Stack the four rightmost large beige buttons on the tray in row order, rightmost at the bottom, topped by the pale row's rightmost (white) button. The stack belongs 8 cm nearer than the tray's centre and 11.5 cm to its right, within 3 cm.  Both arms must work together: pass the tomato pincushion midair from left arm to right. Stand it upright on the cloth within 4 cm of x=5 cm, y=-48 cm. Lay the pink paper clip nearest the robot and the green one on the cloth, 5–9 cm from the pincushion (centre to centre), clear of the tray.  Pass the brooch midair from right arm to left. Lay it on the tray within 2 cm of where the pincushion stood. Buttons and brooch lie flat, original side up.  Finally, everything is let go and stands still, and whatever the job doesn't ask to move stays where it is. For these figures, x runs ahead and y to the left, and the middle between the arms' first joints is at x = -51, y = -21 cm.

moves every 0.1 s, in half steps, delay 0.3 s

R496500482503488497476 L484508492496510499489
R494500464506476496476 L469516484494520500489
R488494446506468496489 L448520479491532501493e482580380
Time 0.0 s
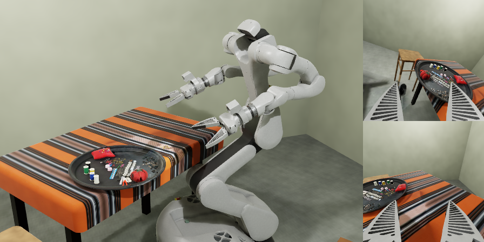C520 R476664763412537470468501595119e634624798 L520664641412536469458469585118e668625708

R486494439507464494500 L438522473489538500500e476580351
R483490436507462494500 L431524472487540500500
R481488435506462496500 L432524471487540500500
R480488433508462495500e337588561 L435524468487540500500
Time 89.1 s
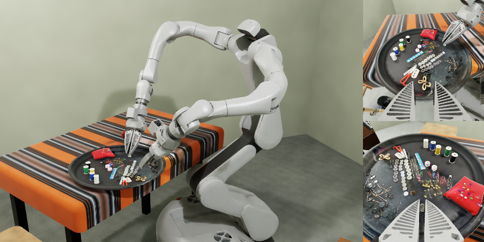C520 R437705687479580444406499534010e485577790 L464687622451574546569501573047e584598606

hold
R500502500500498500515
R500502500500498500515
R500502500500500500510
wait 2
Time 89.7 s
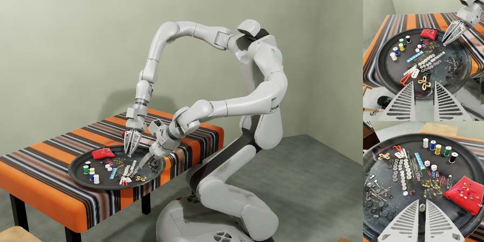C520 R437705687479580444406499534022e485577790 L464687622451574546569501573047e584598606

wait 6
R500494500
R500486500
R500480494501504498495
R500480487501510498495
R503486463498520499500
R507494445500528500500
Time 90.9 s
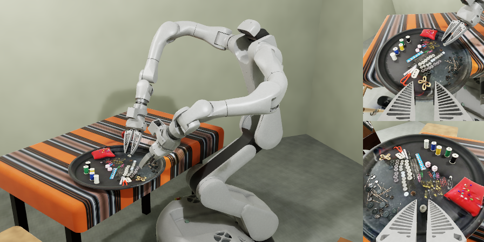C520 R437704687479580444406499535022e485576789 L464687622451574546569501573047e584598606

R517502438501532498500
R521506437501532498500
R520508441501530498500
R516508444501528498500
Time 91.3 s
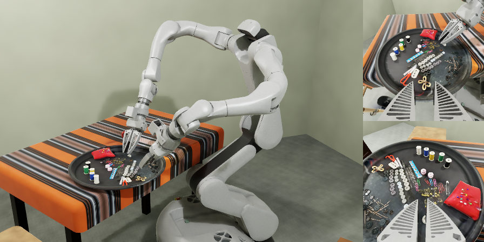C520 R436701677468579449415499552018e484577784 L464687622451574546569501573047e584598606

R509504459500520500500
R509504465500516500500
R505504470500516500500
R507504470498512499500
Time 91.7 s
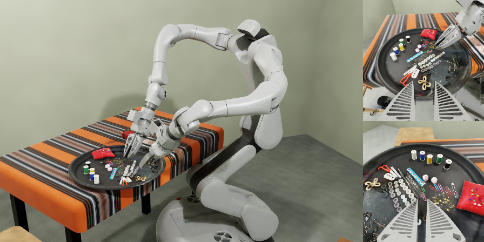C520 R438701667459580456426499568018e485582774 L464687622451574546569501573047e584598606

R506504479499510497500
R502500484501508498500
R502504488
R505510493
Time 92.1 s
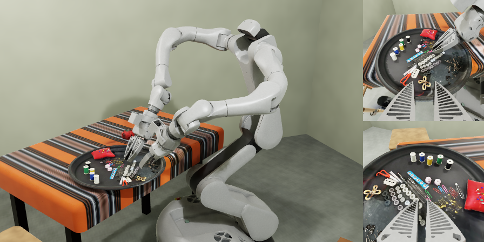C520 R439702662455580460433500574018e486585768 L464687622451574546569501573047e584598606

R503512497498502499500
R501510496
R501510496
R499506497
